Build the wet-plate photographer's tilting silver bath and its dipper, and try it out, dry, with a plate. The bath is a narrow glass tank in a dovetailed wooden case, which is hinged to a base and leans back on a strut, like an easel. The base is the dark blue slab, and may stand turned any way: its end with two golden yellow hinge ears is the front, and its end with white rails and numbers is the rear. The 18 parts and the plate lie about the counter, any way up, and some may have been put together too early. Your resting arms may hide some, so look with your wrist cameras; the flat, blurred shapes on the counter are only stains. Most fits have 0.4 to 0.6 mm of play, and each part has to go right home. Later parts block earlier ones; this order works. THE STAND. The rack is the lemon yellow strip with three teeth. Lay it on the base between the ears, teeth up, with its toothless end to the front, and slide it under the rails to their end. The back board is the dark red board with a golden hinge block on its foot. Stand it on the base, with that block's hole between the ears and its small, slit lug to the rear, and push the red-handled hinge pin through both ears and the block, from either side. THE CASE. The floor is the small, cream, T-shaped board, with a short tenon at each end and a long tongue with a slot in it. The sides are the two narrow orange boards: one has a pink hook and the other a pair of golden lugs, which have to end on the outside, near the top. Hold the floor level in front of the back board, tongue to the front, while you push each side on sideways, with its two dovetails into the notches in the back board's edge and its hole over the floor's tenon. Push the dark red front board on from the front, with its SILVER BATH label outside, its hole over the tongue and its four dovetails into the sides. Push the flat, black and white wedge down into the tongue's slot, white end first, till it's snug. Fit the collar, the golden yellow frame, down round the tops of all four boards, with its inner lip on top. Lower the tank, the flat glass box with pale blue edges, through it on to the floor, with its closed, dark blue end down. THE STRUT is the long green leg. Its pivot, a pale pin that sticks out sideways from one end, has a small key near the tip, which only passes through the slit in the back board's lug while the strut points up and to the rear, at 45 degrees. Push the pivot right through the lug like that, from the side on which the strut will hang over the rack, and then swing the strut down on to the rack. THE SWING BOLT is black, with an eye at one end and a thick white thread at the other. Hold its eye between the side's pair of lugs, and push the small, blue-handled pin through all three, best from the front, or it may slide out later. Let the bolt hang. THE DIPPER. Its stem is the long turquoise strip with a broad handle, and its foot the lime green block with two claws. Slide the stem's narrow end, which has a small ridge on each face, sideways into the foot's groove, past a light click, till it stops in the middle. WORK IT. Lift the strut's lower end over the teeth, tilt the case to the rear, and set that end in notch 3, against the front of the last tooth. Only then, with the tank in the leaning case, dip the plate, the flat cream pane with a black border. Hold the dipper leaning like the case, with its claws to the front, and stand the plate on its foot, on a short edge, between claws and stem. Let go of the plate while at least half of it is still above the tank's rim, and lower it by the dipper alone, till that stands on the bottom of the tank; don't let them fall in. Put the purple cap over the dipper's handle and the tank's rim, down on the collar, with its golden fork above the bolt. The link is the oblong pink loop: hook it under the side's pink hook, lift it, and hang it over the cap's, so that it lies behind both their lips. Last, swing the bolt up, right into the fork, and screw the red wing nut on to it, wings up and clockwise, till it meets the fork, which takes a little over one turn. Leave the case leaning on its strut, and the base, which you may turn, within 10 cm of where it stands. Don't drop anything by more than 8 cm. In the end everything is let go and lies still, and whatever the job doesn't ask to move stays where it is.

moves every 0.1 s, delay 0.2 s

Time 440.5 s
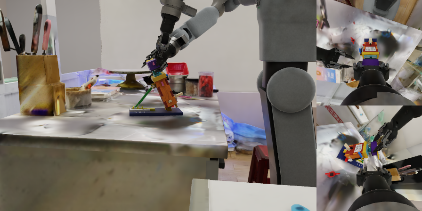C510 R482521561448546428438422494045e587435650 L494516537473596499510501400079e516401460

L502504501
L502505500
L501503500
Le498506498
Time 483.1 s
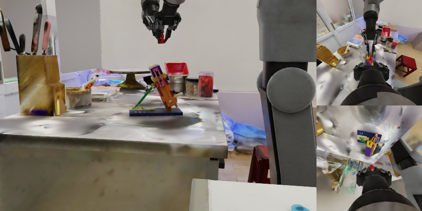C510 R498488536519571432597499526014e559395620 L499492532483569570597499525024e542393406

R492482517
R495493506
hold
hold
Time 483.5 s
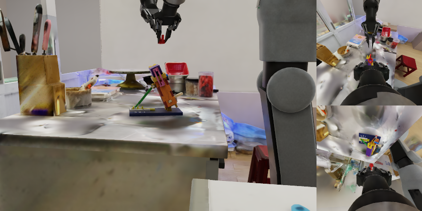C510 R496481543518571432597499525014e562394622 L499492532483570570597499525024e542393406

R501501501501507496485
R501503502503514493485
R504505504503516492492
R505505503502516492500
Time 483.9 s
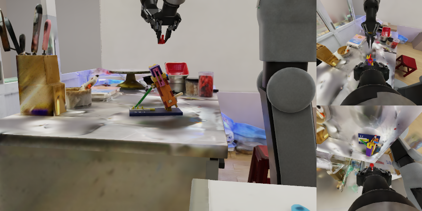C510 R495482543515571431599494515000e563393622 L498492532483570570597499525024e542393406

R506506504502517492500
R506507504502517492500
R507508504501516492500 L496502505501493495490
R508508504501516492500 L491504510501487491490
